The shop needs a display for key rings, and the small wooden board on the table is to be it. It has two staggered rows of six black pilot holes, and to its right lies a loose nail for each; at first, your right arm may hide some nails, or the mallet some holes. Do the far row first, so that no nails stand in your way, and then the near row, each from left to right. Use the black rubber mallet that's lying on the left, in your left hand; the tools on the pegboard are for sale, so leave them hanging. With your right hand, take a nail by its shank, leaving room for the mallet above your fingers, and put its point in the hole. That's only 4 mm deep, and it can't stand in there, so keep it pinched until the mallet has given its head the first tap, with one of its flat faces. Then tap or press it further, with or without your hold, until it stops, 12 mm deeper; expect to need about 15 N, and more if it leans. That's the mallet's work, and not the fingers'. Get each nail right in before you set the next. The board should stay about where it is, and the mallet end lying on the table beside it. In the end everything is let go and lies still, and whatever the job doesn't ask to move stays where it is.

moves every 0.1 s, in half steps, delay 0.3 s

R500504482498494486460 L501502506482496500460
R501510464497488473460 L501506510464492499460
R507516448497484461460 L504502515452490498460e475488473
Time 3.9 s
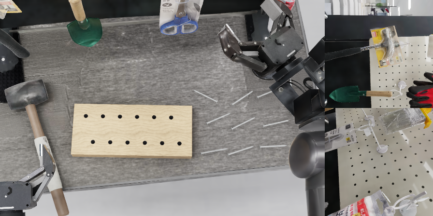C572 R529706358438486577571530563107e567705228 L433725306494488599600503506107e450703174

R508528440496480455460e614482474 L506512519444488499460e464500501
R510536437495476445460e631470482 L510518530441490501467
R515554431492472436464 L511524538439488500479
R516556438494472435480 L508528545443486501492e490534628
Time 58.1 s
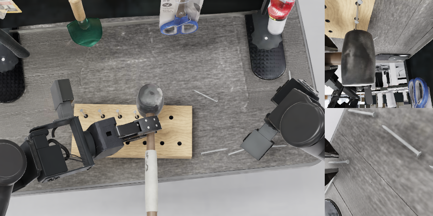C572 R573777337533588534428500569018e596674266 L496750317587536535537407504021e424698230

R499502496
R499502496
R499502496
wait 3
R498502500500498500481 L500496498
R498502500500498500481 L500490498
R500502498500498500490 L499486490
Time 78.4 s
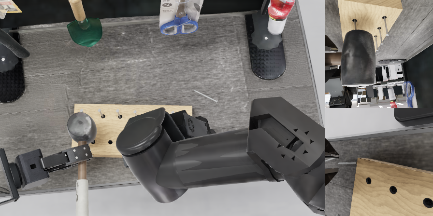C572 R526771310546588510481499598019e547670277 L463754304588531536533405501022e402690220

R501526490 L502480500
R502522484 L502472502
R501512490 L502480502
R501504496 L500494498
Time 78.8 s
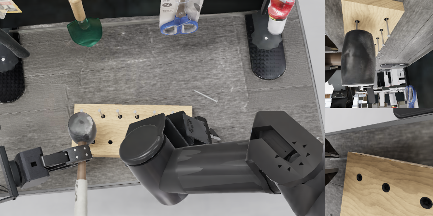C572 R526776311546588510481499598019e547675273 L463752303587536533537407504021e401689220

R501502496
R501502496
R501502496
hold
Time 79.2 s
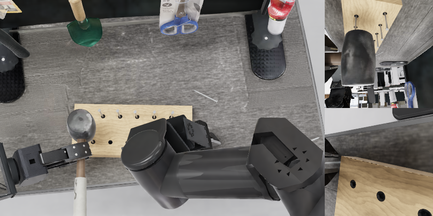C572 R526778310546588509482499598019e547677272 L463750303587536534537407504021e401688220

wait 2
R500500498498498500481 L500496498
R500500500498498500481 L500492498
R501500504500498500489 L501488490
L502486484
R500484502504506515500 L501488478
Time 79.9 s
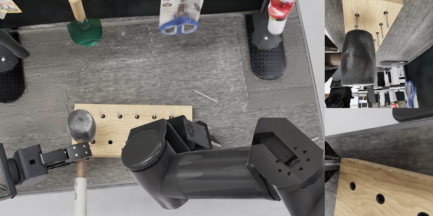C572 R526778309546588509481500598002e548677272 L463749303587535534536407504021e400688218

R496468499506512529500 L499488476
R486452498508520545499 L501490474
R472446496511524554499e626524478 L502492472
R453450490511528560499e610548447 L501496474
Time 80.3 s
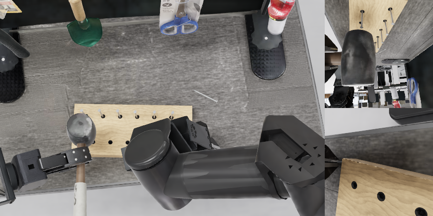C572 R525775309537592510484496599002e556678272 L464746299587535534536407504021e398687215

R438460480510528564499 L501498478
R422470480510528564499 L502498488
R412478479510528564499 L501498494
R404490480508528564499
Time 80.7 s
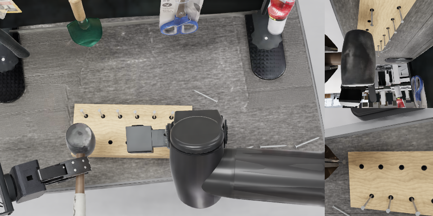C572 R514764309499599517505483598002e574684265 L464745294587535534536407504021e396686210

R400498479508528564499
R401508483508526564499
R405516488508526564499
R424528498507526559499
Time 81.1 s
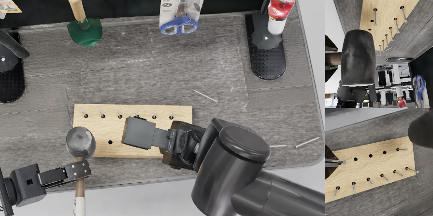C572 R495759309460586531531481593002e578697246 L464744294587535533536407504021e396686209

R433536504505524557499
R457538509504522545499e471510472
R472536511502518534499e476504497
R489520511502508516499
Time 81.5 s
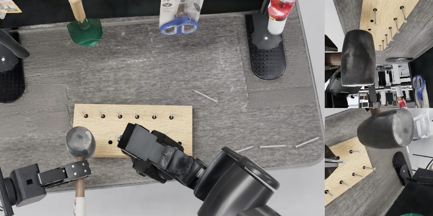C572 R476760311433558546552492585002e573704229 L464744294587535534536407504021e396686209

R495508505
R496496503
R498498502
hold
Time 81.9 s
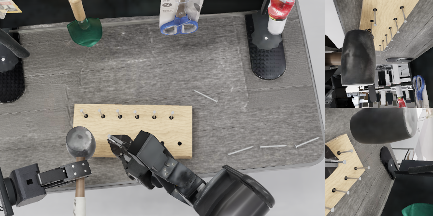C572 R473765312429547552559500581002e569705226 L464744294587535534536407504021e396686209

hold
R498500502 L505502507
R498504500 L512502514
R498508500 L528506530
R500512500e509494521 L541510544
R500510500e513494526 L541514544
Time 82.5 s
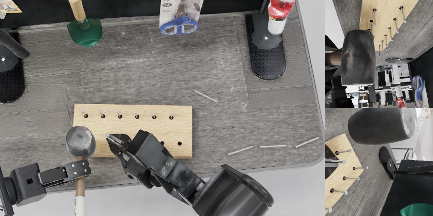C572 R473765312429547552559500581002e569705227 L465745295587535534536407504021e397687211

R504512502 L533518539500504500490
R504510502 L518524516
R502508500 L508526503
R500504500 L497532492
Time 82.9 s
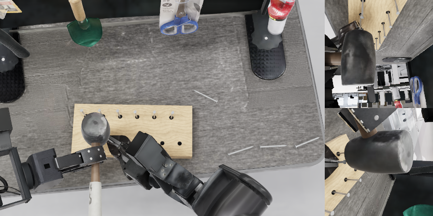C572 R472767312429547552559500581002e569705230 L471748302587536533537407504021e402690217

R500504500e510494519 L498532488
R500506498e511494522 L498532486
R500508498 L498534486495500505490
R498506498 L500532484495500505490
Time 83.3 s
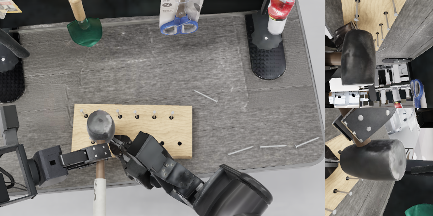C572 R473768312429547553560501580002e570704231 L472750303588533533534406502021e404691219

L498528484495502505490
L498526484495502505490
L498524486495502505490
L498524486495502505490
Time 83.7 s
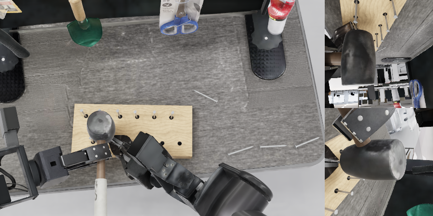C572 R473769312429547553560500580002e571704233 L472751303588532534534406502021e405691219

L498524486495502505490
L498524486495502505490
L498524486495502505490
R501500496500498500518 L496530483495502505490
R505500495500498500518 L494534483495502505490
R524492487498492486514 L494534483495502505490
R544488483496488469500 L496528485495502505490
R572474487496480455500 L496528485497502506490
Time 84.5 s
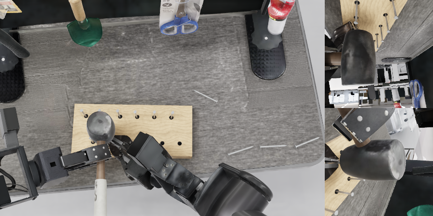C572 R472768311428547551558500581015e573703233 L472753303588532534534406502021e405692219

R590470489495476447500e573460560 L496528487497502506490
R613470500495472441500 L498526488495502505490
R624472508496470437500 L498528486495502507490
R630476521498470437500 L496528483495502507490
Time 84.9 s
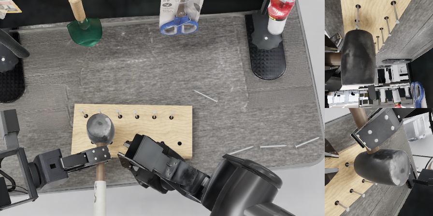C572 R485767305440570538546491589018e582699239 L472753303588532534534406501021e405692220

R630480525498470437500 L496530483495502507490
R629490531498470435500 L496532483495502505490
R623492534496470435500 L496534481495502505490
R610500536496470435500 L497538479495502507490
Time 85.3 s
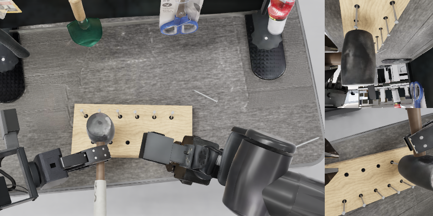C572 R510765303470593521518483597018e590687255 L472753303588532534534406501021e405692220

R598504539498470435500 L495540477493502509490
R572508535498470439500 L493542475493502509490
R552510533497470441500 L493544475493502509490
R527510528498474451500 L493544475493502509490
